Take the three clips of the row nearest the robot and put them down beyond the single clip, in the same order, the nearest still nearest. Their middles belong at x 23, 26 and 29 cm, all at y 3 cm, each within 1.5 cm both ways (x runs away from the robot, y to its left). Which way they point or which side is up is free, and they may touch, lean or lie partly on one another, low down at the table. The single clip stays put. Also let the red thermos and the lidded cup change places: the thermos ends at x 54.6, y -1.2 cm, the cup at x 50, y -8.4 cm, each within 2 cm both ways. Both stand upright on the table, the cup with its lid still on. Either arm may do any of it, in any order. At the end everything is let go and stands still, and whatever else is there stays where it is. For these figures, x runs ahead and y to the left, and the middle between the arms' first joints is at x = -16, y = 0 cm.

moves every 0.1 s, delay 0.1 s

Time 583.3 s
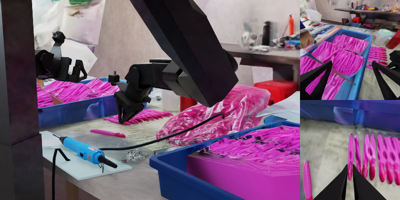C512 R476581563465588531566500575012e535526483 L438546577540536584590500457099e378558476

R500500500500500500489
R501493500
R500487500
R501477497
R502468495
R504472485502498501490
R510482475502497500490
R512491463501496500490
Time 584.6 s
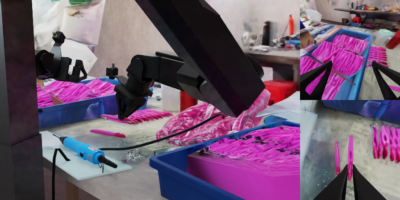C512 R477572541462588527559500581012e546528469 L438546577540536584590500457099e378558476

R504501492
R505506496
R506510498
R508512499
R507513499
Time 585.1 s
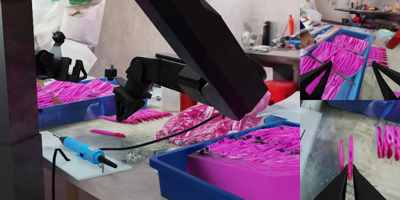C512 R476573539460588528558500582012e546529466 L438546577540536584590500457099e378558476

R506512498
R505510499
R505509499
R505508499
R504507499
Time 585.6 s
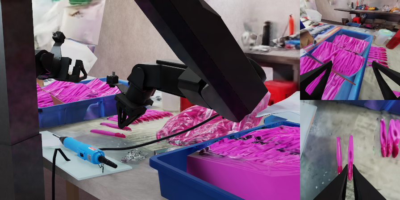C512 R478578539461588527558501581012e546529466 L438546577540536584590500457099e378558476

R503505499
R503503499
R502501499
R502500499
R502500499
R502500499
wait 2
R501500500500499499514
R502500500500499499508
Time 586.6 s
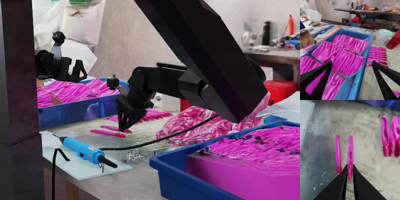C512 R478580538461588527558501581012e546530465 L438546577540536584590500457099e378558476

R502500501500500500506
R502499501
R502499501
hold
R502494502
R503489503
R505481507
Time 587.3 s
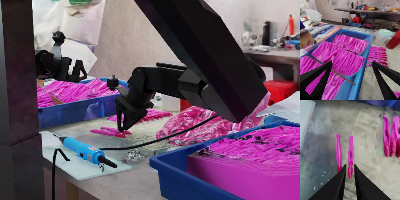C512 R478580538462589526558501582020e546529466 L438546577540536584590500457099e378558476

R506473512
R502474522
R497481528
R486488541
R477490553501501501500
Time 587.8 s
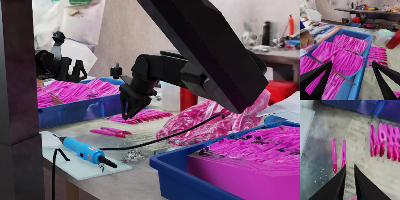C512 R480572545463589526558500582020e546525472 L438546577540536584590500457099e378558476

R475491556
R480493551
R486498540499502500500
R489499534
R491499522
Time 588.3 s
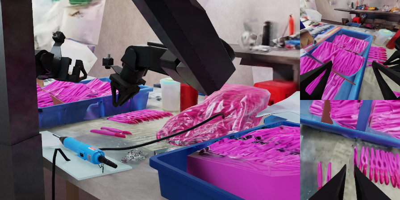C512 R472569568462588528559500581020e534520490 L438546577540536584590500457099e378558476

R492498515
R494502508
R494506504
R494508502
R493508501
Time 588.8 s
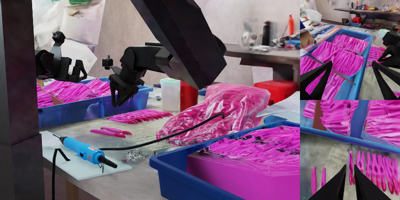C512 R471570572462588528560500580020e531518494 L438546577540536584590500457099e378558476

R492508501
R492508501
R493507501
R493507500
R492507499
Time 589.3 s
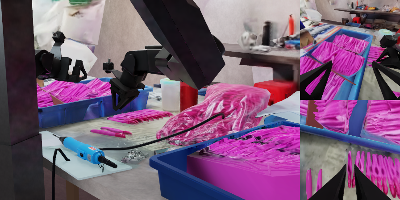C512 R472573573463588529560500580020e530518495 L438546577540536584590500457099e378558476

R491507499
R490505499
R491503498
R491502498
R491502498
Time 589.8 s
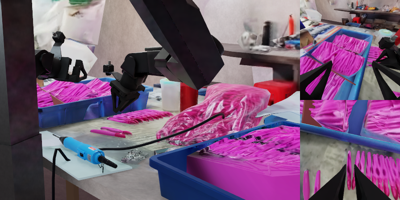C512 R472575573463588529560500580020e529518495 L438546577540536584590500457099e378558476

R492500499
R496500500
hold
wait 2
R501502501
R502504501
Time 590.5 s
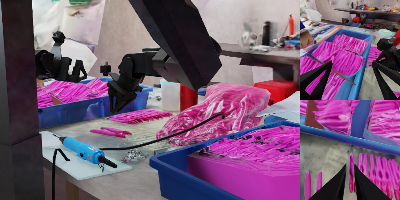C512 R470575573462588528560500580020e528519495 L438546577540536584590500457099e378558476

R502507501
R501508501
R499509500
R498508499
R499508499
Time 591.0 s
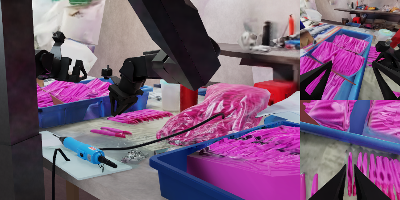C512 R470578574462588528560500580020e527519496 L438546577540536584590500457099e378558476

R500507499
R500505500
R499504499
R498502499
R498501499
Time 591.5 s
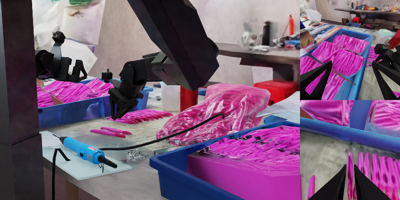C512 R470581574462588528560500580020e527519496 L438546577540536584590500457099e378558476

hold
hold
R499500500500500500481
R499500500500500500481
R500500500500500500489
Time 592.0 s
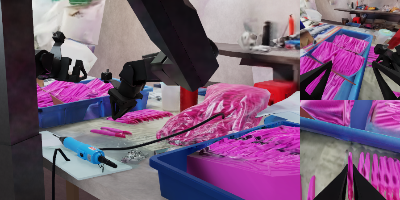C512 R470581574462588528560500580012e527519496 L438546577540536584590500457099e378558476

R500500500500500500489
R500500500500500500489
R500492500
R500483500
R501474495
R502466491
R508475476502501501490
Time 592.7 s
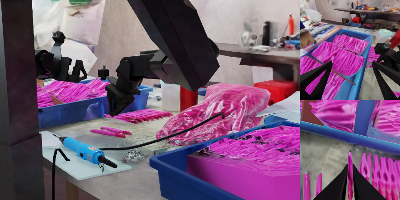C512 R468576572463589526559500581012e528520494 L438546577540536584590500457099e378558476

R510489462502502501490
R507499454501501502490
R505498458501501502490
R504493474
R504491484
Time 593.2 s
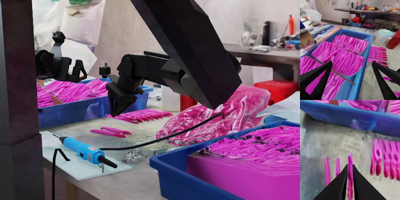C512 R470574555463589528561501579012e537527481 L438546577540536584590500457099e378558476

R506497494
R507504498
R508510499
R508512499
R509513500
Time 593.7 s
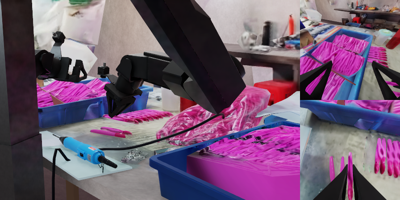C512 R470574552462588529561500579012e538528478 L438546577540536584590500457099e378558476

R508512500
R506511499
R505510499
R505508499
R505507499
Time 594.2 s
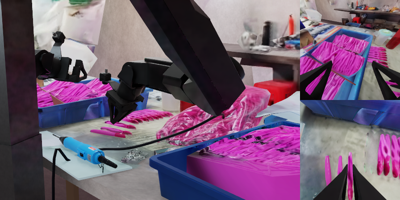C512 R471578552462588529562500579012e538529477 L438546577540536584590500457099e378558476

R504504500
R503502499
R503501500
R503500500
R503500500
R503500500
R503500500
R503500500
hold
hold
R502500500
hold
R502500500
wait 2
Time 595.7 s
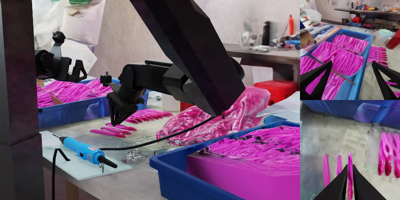C512 R471580552463588529562500579012e538529477 L438546577540536584590500457099e378558476

hold
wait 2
R500499500500500500514
R500499500500500500508
R500500500500500499506
hold
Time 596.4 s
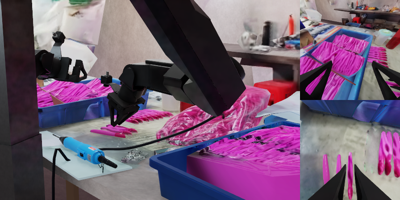C512 R472580552463588529562500578020e538529477 L438546577540536584590500457099e378558476

hold
hold
R501494502
R502488504
R504479508
R507470514
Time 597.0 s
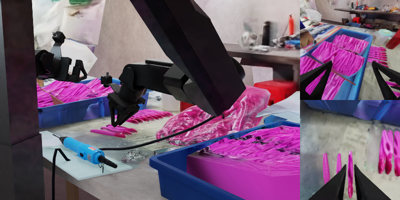C512 R472579552464589528562501579020e538529477 L438546577540536584590500457099e378558476

R513471527502504501500
R516479535502508501500
R516489536500509500500
R511492534500508500500
R503491526500505501500
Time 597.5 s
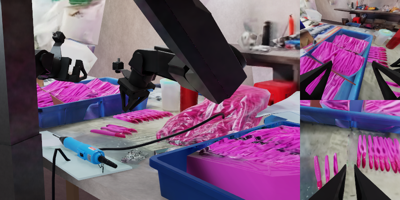C512 R480571563467589532568499573020e539523482 L438546577540536584590500457099e378558476

R500493518500503501500
R497500510
R495504506
R494506503
R493508502
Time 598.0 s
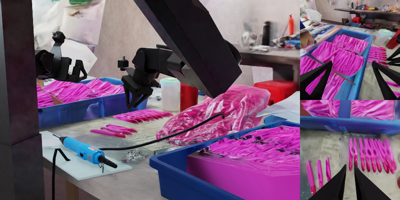C512 R483570569468589533572500569020e538521486 L438546577540536584590500457099e378558476

R493508502
R492508501
R492508501
R492508500
R492508499
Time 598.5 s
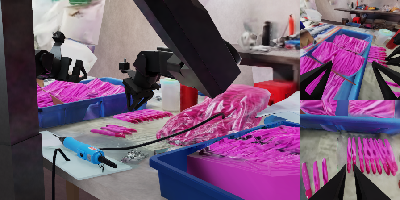C512 R483573570468588534572499569020e537521486 L438546577540536584590500457099e378558476

R492508499
R491507498
R491505498
R491503499
R491502500
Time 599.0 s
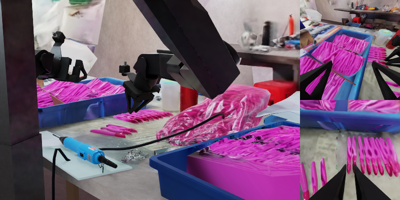C512 R484575570468588534572499569020e537522486 L438546577540536584590500457099e378558476

R491502500
R493501499
R497501499
hold
hold
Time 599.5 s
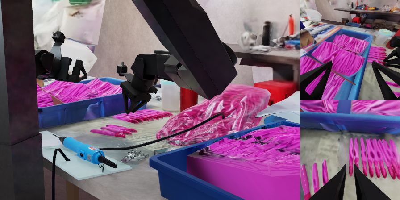C512 R482575570467588534572500570020e535522487 L438546577540536584590500457099e378558476

hold
R500502500
R500504500500501500500
R499508500
R498510499
R499510499
R501508500
R501507501
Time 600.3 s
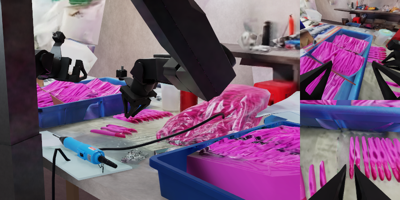C512 R481578570468588534572500569020e535523487 L438546577540536584590500457099e378558476

R500507500
R499505500
R500504499
R500502500
hold
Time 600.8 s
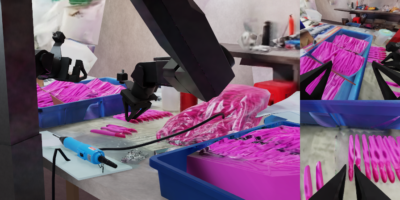C512 R482581570468588534572500569020e534523487 L438546577540536584590500457099e378558476

hold
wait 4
R500500500500500500481
R499500500500500500481
R499500500500500500488
R500500500500500500488
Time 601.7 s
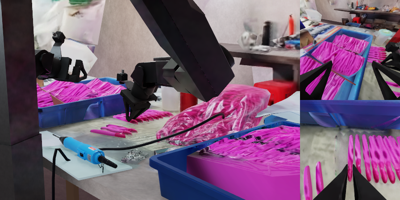C512 R481581570468588534572500569012e534523487 L438546577540536584590500457099e378558476

R500500500500500500488
R500492500
R501485500
R501475496
R502467493
R508472481503497501490
R512484470502494501490
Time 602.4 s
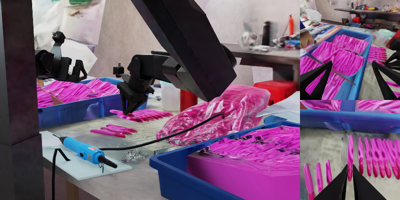C512 R480574567468589533571500570012e536524485 L438546577540536584590500457099e378558476

R513496462500495501490
R510499464500495500490
R506496475501496501490
R505495485
R504500493
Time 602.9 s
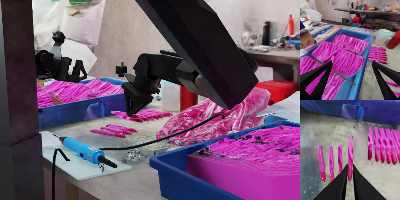C512 R483573553465589530565500576012e544525475 L438546577540536584590500457099e378558476

R504506495
R506509498
R507510499
R508512499
R506512498
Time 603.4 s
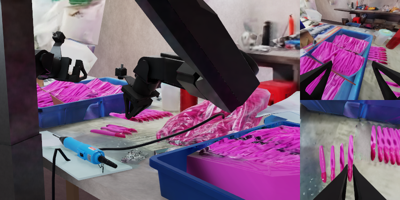C512 R482575552463588531565500576012e544526473 L438546577540536584590500457099e378558476

R505511498
R505509499
R505507499
R504506500
R502504499
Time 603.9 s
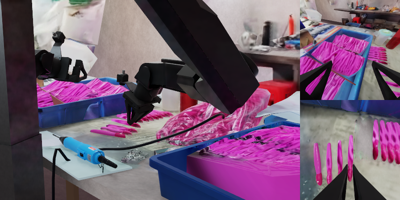C512 R483579552464588531565500576012e544527473 L438546577540536584590500457099e378558476

R502502499
hold
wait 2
R501500500500499499514
R501500500500499499507
R501499501500500500506
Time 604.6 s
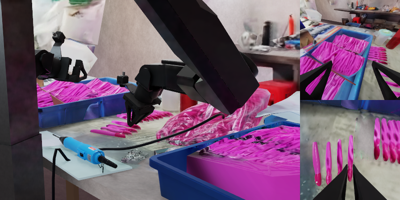C512 R483580552464588530565500576016e544527473 L438546577540536584590500457099e378558476

R502498502
R502499501
R502499501
R503493502
R504487504
R507476508
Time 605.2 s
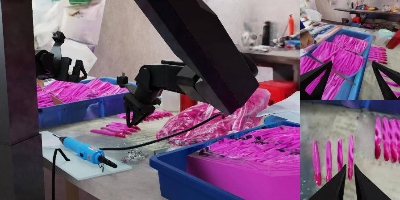C512 R484580551464589529565501576020e544527473 L438546577540536584590500457099e378558476

R513465514
R529458519508507503540
R543460519513514506540
R556462515514518508540
R557462514514518509540
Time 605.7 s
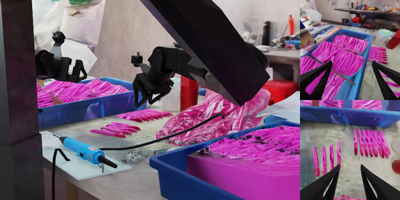C512 R495564559464583543573497568058e550522470 L438546577540536584590500457099e378558476

R554461514514518510532
R554460515514518510517
R553462514514517509500
R551465512513516508500
R539475514512514507500
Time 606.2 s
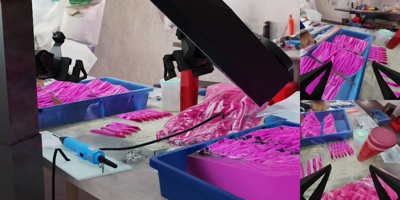C512 R522545568470562572591497541095e557520459 L438546577540536584590500457099e378558476

R531484517511513506500
R517497515508509505500
R508504514505507503500
R498506508502503502500
R496503503
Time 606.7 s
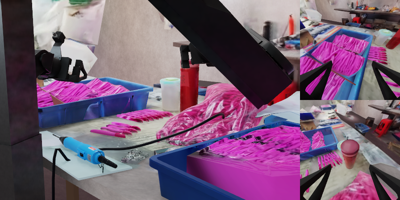C512 R533539575479548585597499524095e557521457 L438546577540536584590500457099e378558476

hold
hold
hold
hold
hold
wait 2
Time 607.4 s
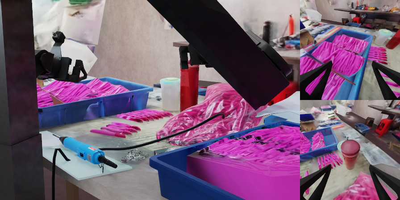C512 R533539575479547586597500524095e556522458 L438546577540536584590500457099e378558476

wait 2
R497503505
R495506510
R493511519
R492512524
R493511526
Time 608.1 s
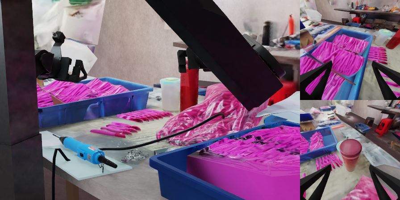C512 R531543580479547586597501523095e554523461 L438546577540536584590500457099e378558476

R495509524
R498509521
R498509519
R498505515
R499502511
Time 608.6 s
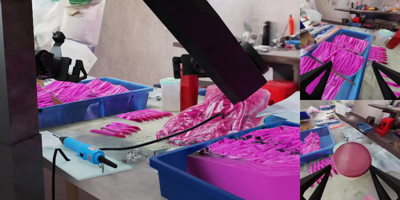C512 R529549589479547586597501523095e549523471 L438546577540536584590500457099e378558476

R501499506
R501497503
R500495502500499499460
R499494502501499499460
R500494503501499499460
